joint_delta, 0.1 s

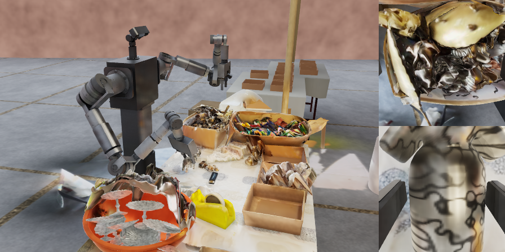R joints 131 -74 -111 -103 49 112 -23, 401 -175 86, 19 37 -91, 89 -45 0, 53. L joints -156 -61 127 -115 -83 134 -72, 423 407 350, 1 0 -100, -1 -100 0, 80. Camera 949 -1675 859, -32 88 -34, 94 34 0

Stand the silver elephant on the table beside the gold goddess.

R521494513487511527511460
